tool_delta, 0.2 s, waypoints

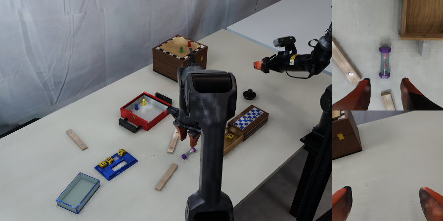R 359 764 1215, -56 45 69, 82 20 53, 71. L 65 798 847, 1 100 -1, 72 -1 -70, 31. Camera 870, 0 63 78, 100 0 0

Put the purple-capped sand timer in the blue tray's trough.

R500500500500500500501 L500500500500500500501
